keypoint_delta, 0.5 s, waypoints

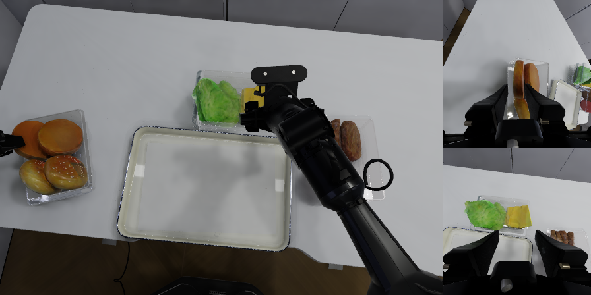R 107 596 283, -3 84 55, 100 -1 6, 72. L -439 677 238, 37 83 42, 84 -49 23, 35. Camera 759, 1 95 33, 100 -1 0

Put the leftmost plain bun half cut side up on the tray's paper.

R500500500504500501495500500 L501503505499502498506498501
